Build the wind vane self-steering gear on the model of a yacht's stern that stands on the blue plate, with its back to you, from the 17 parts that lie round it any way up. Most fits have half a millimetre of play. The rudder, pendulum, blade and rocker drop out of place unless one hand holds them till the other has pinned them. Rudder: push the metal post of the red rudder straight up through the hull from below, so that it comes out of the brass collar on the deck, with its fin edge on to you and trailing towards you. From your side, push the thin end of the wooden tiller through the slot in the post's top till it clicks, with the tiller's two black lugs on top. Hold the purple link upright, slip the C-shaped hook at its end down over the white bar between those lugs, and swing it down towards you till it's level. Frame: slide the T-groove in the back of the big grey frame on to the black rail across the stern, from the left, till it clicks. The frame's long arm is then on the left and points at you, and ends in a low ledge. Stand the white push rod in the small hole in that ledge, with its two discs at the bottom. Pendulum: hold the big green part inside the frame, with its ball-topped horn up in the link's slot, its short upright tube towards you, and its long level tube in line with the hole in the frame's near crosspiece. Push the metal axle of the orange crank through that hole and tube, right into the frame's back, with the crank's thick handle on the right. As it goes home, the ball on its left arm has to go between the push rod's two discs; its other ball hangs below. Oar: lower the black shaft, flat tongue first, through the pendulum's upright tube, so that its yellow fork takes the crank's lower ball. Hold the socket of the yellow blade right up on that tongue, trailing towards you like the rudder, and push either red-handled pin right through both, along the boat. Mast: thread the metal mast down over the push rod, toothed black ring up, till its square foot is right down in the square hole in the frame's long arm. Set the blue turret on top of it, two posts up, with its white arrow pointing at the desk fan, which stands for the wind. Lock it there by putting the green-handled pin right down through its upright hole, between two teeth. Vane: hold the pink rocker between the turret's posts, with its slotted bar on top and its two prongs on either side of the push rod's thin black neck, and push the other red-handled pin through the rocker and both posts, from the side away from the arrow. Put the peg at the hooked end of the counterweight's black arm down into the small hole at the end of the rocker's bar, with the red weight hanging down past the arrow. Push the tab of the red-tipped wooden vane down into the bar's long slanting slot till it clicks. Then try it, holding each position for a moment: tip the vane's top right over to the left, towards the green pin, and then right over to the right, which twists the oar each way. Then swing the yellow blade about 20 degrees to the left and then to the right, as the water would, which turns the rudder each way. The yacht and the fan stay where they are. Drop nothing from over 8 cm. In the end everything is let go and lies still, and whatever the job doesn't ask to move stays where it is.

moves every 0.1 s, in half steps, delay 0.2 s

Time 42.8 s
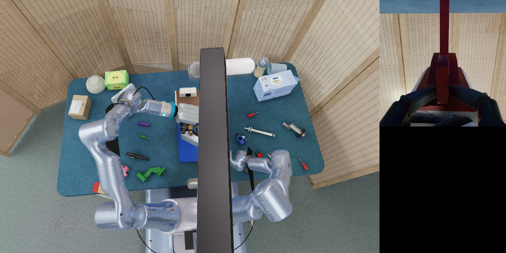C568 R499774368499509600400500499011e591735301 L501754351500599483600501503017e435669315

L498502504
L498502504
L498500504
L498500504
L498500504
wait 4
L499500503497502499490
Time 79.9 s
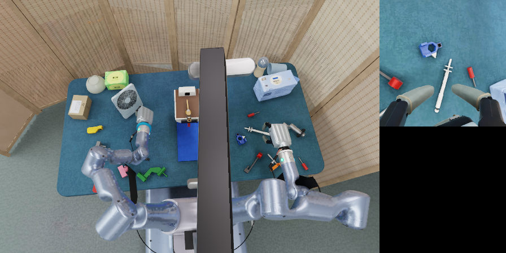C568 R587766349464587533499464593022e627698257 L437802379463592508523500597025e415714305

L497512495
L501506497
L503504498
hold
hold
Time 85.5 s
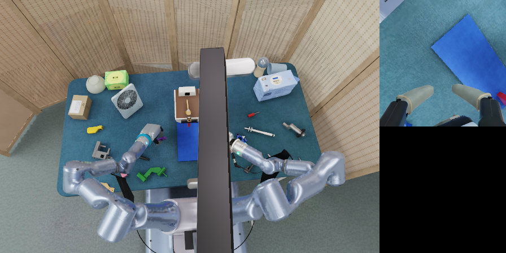C568 R522773337476597496421483559023e620702292 L463801351536590477518518597009e399712290

R429508483497474495500 L525494480494498478496
R431512483497476495500 L525494480492498479496
R430516484499476494500 L525494480493498481496
R425518480496476493500 L527494479494498478496
R451510485498486497500 L516496488496500486496
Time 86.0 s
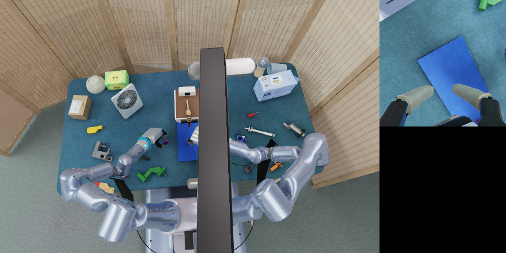C568 R508775335482598491411488543023e610701306 L468800346552581472518521596009e396714284

R456520485499488498500 L517498485496500486496
R448534485498488497500 L527494479495498480496
R441534480498486497500 L528496473492498479496
R465518484499492498500 L535494469490496476496
R488506491 L539494467492496475496
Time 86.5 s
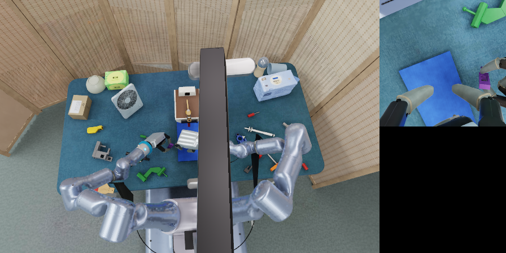C568 R492781332488598487405492530023e597703317 L475799340567567468521524595009e396720276

R498502497 L533496473495498480496
R498502497 L525496480496498486496
R498502497 L522496482495498489496
L522496482497500490496
L518496487499500494496
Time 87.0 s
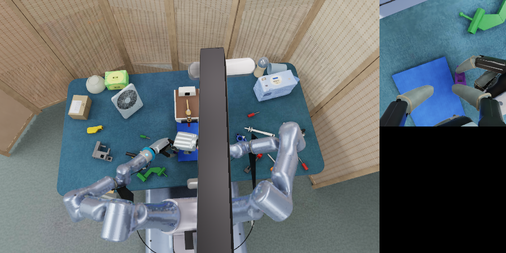C568 R490782331489598486404493528023e593705319 L483798333578552466522527594009e398727267

L513496490499500494496
L511496491
L509498492500500496496
L511498491
L509498492500500496496
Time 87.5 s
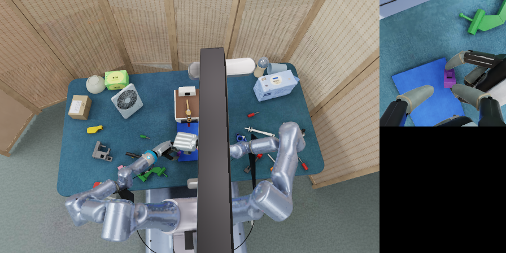C568 R489783331489598486404493528023e593705319 L487798330582546465523528593009e399729264

L507498496
hold
hold
hold
hold
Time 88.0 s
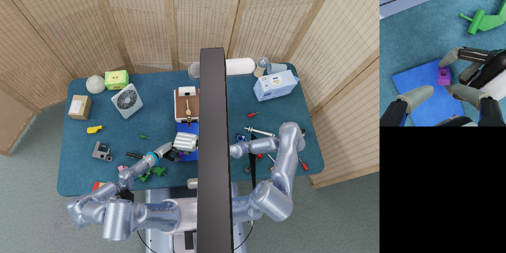C568 R489783331489598486404493528023e593705319 L489798328583543465524529593009e400731262

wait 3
R497512499
R496524500499500498500
R496526498
R498516497
R500514496
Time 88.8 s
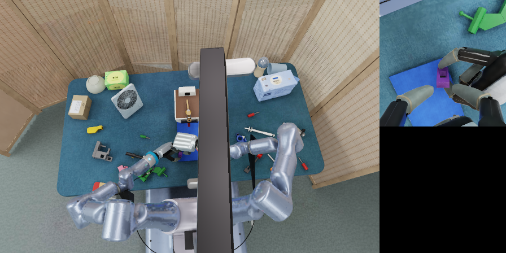C568 R489785331489598486404493528023e592707319 L489797328583544465524528593009e400731262

R501516497e496508500
R498514497e495508499
R499510498
R499510498
R499512498
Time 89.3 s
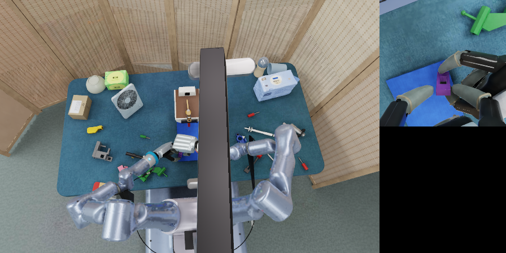C568 R488789330490598486404494527023e591710319 L489797328583544465524528593009e400731262

R499508498
R499502498499500498473
R500500500499500498473
R501498502500500500489e503504498
R501498502500500500489e506506494
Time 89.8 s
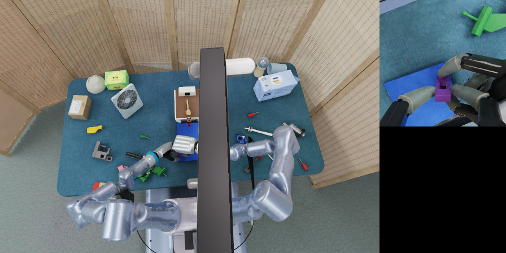C568 R488791330490599486404494527017e590712318 L489797328583544465524528593009e400731262

R500500500500502500489
hold
hold
hold
hold
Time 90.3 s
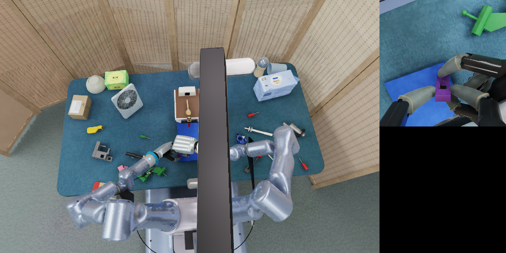C568 R488791330490599486404494528017e590712318 L489797328583544465524528593009e400731262

L499502498500500500520
L499502498500500500520
L500502500500500500512
L504498500499500498505
L504498500
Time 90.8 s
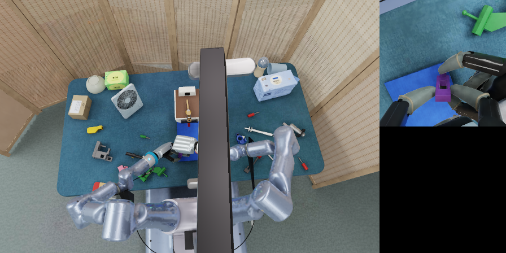C568 R488791330490599486404494528017e590712318 L488798328583544465524528593016e400731262

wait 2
L490494503
L481488507
L482492509
L485492507
L485492507
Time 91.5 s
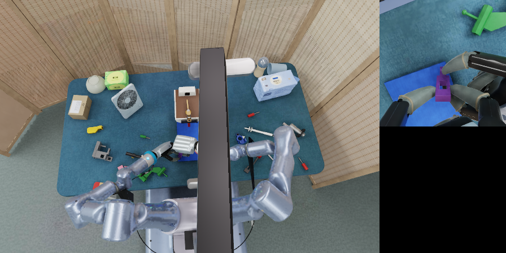C568 R488791330490599486404494528017e590712318 L487797329583543465524529593017e399730263

L482492509
L485492507
L485492507
L485492507
L485492507
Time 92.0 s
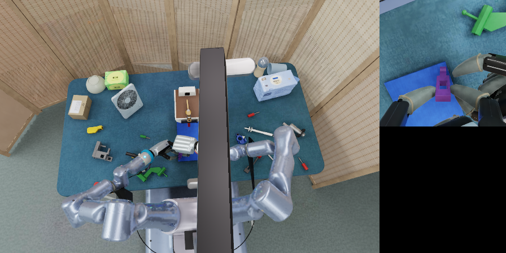C568 R488791330490599486404494528017e590712318 L484795330583543465524529593017e397727263

L490496503
L495498503
hold
hold
hold
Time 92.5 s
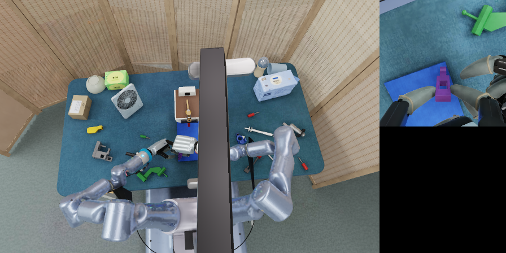C568 R488791330490599486404494528017e591712318 L482794331583543465524528593017e395725263

R512494497 L471488502505498504500
R523490495501498497490 L444474504507496508500
R531490497 L429470506508494509500
R523496500 L457482503504496507500
R510472508501498495490 L458484497508494509500
R499444517504498491490 L446476493513492513500
R496430524505496490490 L428474497513488518500
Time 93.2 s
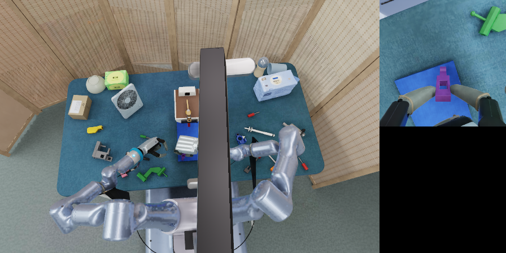C568 R492789329491599486404495527017e594709317 L471789332582549470520525595017e392720258

R499432526505494490490 L434476496514488519500
R499432529506492491490 L442478493516488518500
R496430528508492493490 L445480491516486518500
R499430529508490493490 L446480493516486518500
R501430532510490494490 L449480493516486518500
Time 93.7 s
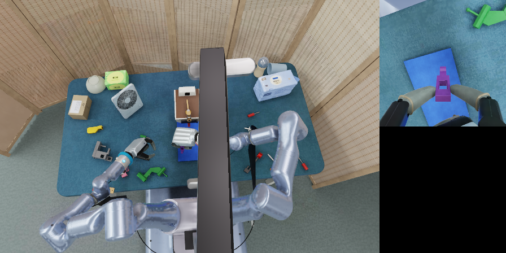C568 R491772334499599489403502522017e587686323 L456782330575564485508514599017e391714242

R503432536510490494490 L452480494515488517500
R507434538510488497490 L454480493515488517500
R509434541510486497490 L454482493516488518500
R514438543510488497490 L456482494516488518500
R515440545509488499490 L456480494517488516500
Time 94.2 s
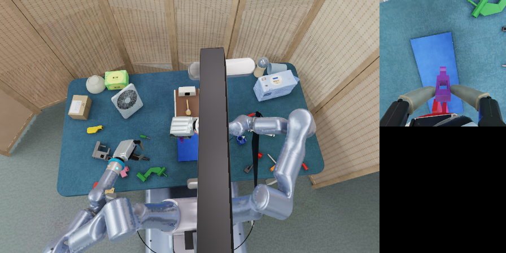C568 R491756340504600495401504513017e589674321 L444777328565576500498502600017e396714227

R519442547508486502490 L455478492517488516500
R518444545507488503490 L455480492516486518500
R519448542505488504490 L452478494516486518500
R523452545506488506490 L449476493518486517500
R522458543505490504490 L451478492517488516500e607546475
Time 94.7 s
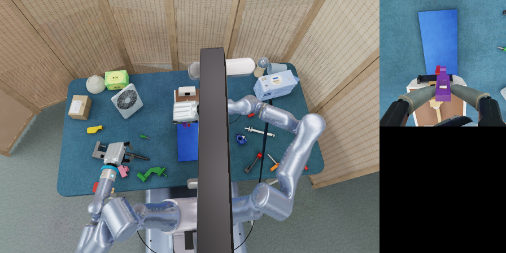C568 R495740353503600506400503500017e594678319 L432772326550585520488485598017e414720211

R516486530502494503490 L448478492517488516500
R510508520502496503490 L441476491517488520500
R510518513 L446476493516488514500
R505510509 L456478494512490509500
R502502503 L464482494509492506500
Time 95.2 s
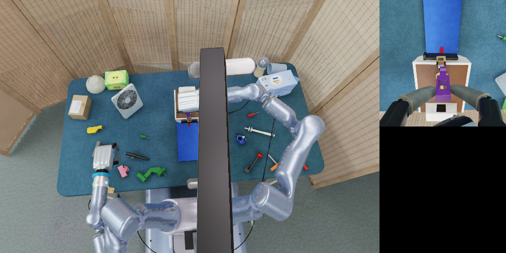C568 R499735361499599511400500493017e594683320 L418766325532587537482468593017e437730207

L469486495506494506500e501496497
L475490497506496506500e492492495
L481492495504496502500
L486492497503498501500
L486494497504498502500
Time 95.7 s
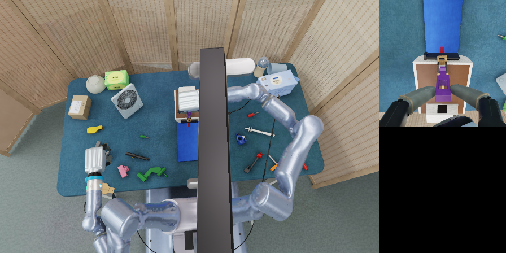C568 R499735362499599510400500493017e594684320 L410762324524586544480460589017e441731208

L485496498502498503500
L487494498504498502500e492494495
L487494498e489490493
L493496500502498499500
L496498500
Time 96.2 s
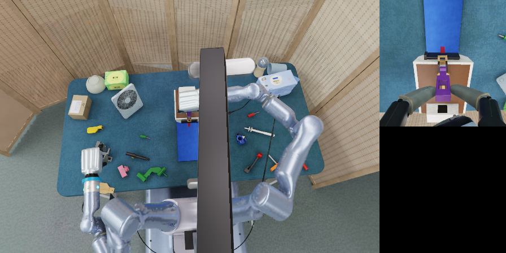C568 R499736362499599510400500493017e594684320 L406760323521586547480457588017e441731208

hold
hold
hold
R498504501500496500490
R499508503503496501490
R497512499
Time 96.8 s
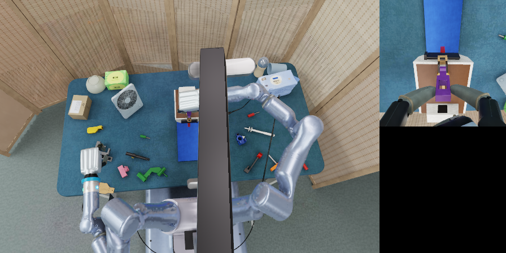C568 R499736362499599510400500493017e594684320 L406760323521586547479457588017e441731207

R499514498
R501514497
R501514497
R501516497
R499516498
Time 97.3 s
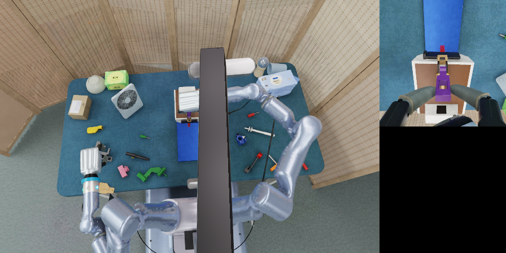C568 R499737363499599512400500492017e594686320 L406760323521586547479457588017e441731207

R501516497
R501516497
R502516499
R499516498
R499512498
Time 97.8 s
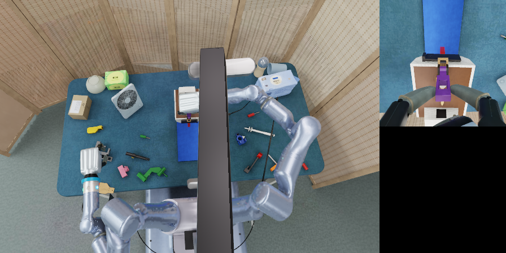C568 R499740363499599511400500492017e594688320 L406760323521586547479457588017e441731207

R502508499
R502504499
R502504499
R502504499
R502504499
R502504499
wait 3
R500504493514500501490
R502506487532500502490
R503508486539500502490
